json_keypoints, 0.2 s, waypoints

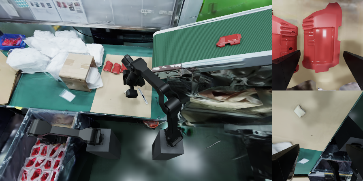R 271 60 169, -10 38 -92, -98 -21 2, 86. L 41 526 -232, 22 -6 -97, -8 -100 4, 81. Camera -168 -30 934, 49 3 -87, 3 -100 -2
{"right": {"points": [283.8, 13.9, 278.7, 323.3, 71.0, 167.5, 219.7, 48.6, 169.7]}, "left": {"points": [14.7, 533.2, -115.0, 37.5, 476.1, -229.8, 45.2, 576.8, -233.8]}}

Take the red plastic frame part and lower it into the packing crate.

{"right": {"points": [283.6, 14.1, 278.7, 323.2, 71.1, 167.3, 219.6, 48.8, 169.5]}, "left": {"points": [15.0, 534.3, -90.8, 38.0, 477.2, -205.5, 45.7, 577.9, -209.6]}}
